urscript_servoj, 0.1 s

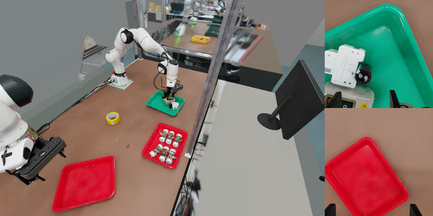R joints -1 -4 0 -101 0 99 -5, 548 -531 426, 3 1 -100, 7 -100 -1, 89. L joints 0 35 -14 -93 9 126 13, 672 374 127, 0 -3 -100, -50 -87 2, 62. Camera 1007 -563 968, -29 65 -70, 91 42 2
servoj([-0.0211, -0.0634, 0.0010, -1.7649, 0.0009, 1.7236, -0.0863]) # right
rq_move(0) # right
servoj([0.0061, 0.6081, -0.2520, -1.6161, 0.1513, 2.1943, 0.2209]) # left
rq_move(76) # left

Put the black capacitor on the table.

servoj([-0.0073, 0.6617, -0.2419, -1.5534, 0.1879, 2.1740, 0.2207]) # left
